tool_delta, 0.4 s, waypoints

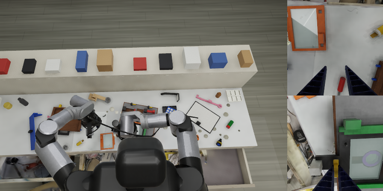R -59 1255 289, 0 100 0, 21 0 98, 9. L -316 1272 350, 4 96 -26, -99 1 -12, 37. Camera 1341, 1 91 42, 100 -1 0

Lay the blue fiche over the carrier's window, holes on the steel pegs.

R499500500500500498515 L500500500500500500499
